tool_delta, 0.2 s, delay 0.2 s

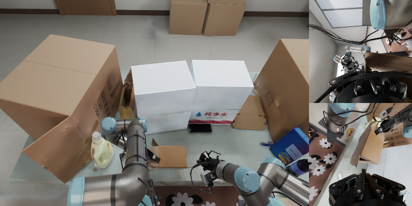R 227 922 343, -32 80 51, -34 -60 72, 0. L 20 935 356, 88 6 -47, 0 99 13, 3. Camera 1239, 0 80 61, 100 0 0

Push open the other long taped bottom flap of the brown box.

R489522563443508450501 L488509463479499537498
